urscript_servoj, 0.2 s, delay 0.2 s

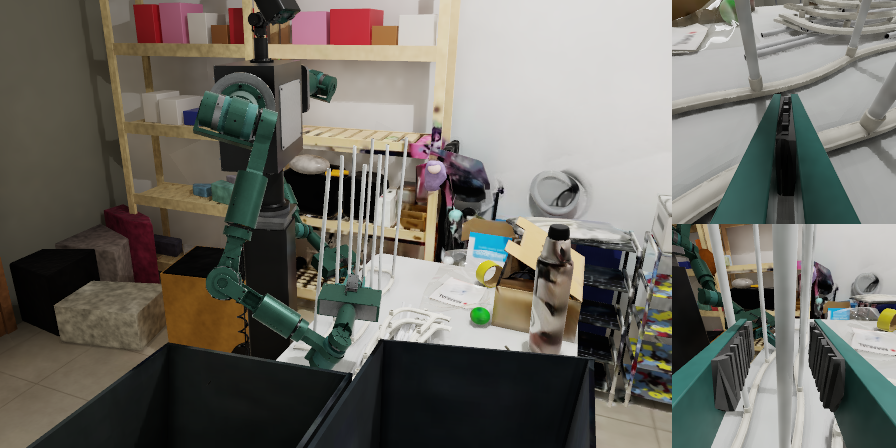R joints -108 65 94 -71 121 89 -119, 288 -245 191, -1 100 -2, 100 1 -6, 35. L joints 102 115 -75 -49 8 -22 22, 262 51 35, 71 -60 -36, -64 -76 0, 0. Torso joints 13. Base. Head -15 58. Camera 436 -1515 821, -15 93 -34, 99 16 0
servoj([-1.8806, 1.1356, 1.6490, -1.2382, 2.1054, 1.5578, -2.0811]) # right
rq_move(143) # right
servoj([1.7728, 2.0037, -1.3131, -0.8542, 0.1322, -0.3887, 0.3808]) # left
rq_move(255) # left
set_torso([0.013])
set_base([0.000, 0.000, 0.0000])
set_head([-0.2595, 1.0116])

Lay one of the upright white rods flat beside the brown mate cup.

servoj([-1.8738, 1.1351, 1.6494, -1.2345, 2.1059, 1.5576, -2.0862]) # right
rq_move(255) # right
servoj([1.7822, 2.0129, -1.3255, -0.8815, 0.1369, -0.3359, 0.3881]) # left
